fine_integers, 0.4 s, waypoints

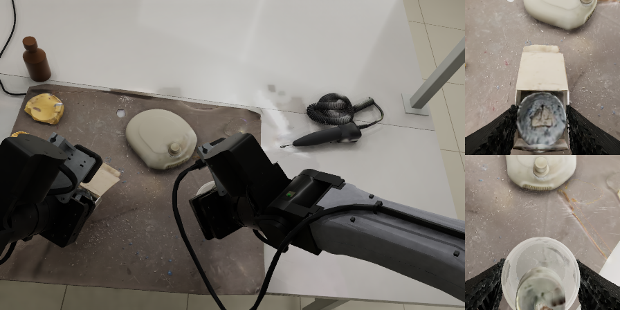R 266 -100 64, 44 22 -87, 46 -89 1, 71. L 269 121 66, 48 -30 -82, -54 -84 -1, 51. Camera -6 6 699, 48 -19 -86, -9 -98 16
26601,-9958,6436,-28532,-6993,-7532,7129,26864,12133,6618,27351,-8075,8573,5089

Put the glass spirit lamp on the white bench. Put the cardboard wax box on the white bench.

27273,-9415,8819,-28195,-6860,-8114,6108,27101,11861,7686,27123,-7957,8818,4930
